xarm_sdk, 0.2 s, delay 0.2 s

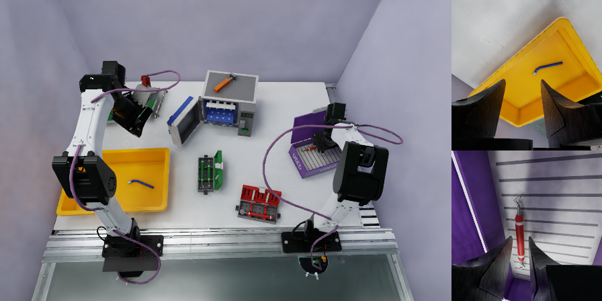R 362 -393 45, 31 -28 -91, -94 -23 -25, 21. L 349 297 206, 24 -19 -95, -64 -77 -1, 50. Camera -168 7 956, 49 -2 -87, -3 -100 1
right.set_servo_cartesian([362.2, -392.9, 45.3, -164.5, -19.6, -81.8])
right.set_gripper_position(216)
left.set_servo_cartesian([348.6, 296.5, 205.9, -179.5, -17.6, -40.1])
left.set_gripper_position(509)

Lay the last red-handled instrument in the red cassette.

right.set_servo_cartesian([361.7, -392.1, 43.3, -164.6, -19.1, -81.4])
right.set_gripper_position(0)
left.set_servo_cartesian([348.4, 296.6, 205.7, -179.5, -17.6, -40.1])
left.set_gripper_position(516)
